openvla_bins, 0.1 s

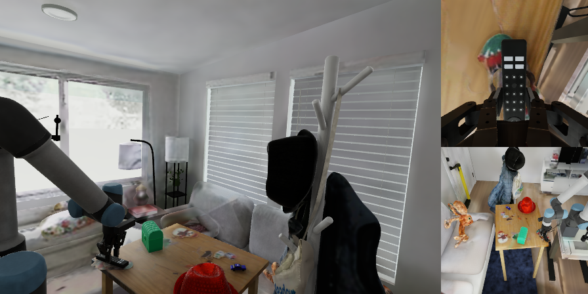R -450 452 978, -5 99 10, -37 7 -93, 30. Camera 608, 5 -99 -10

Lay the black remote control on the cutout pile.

128 129 128 128 128 128 17
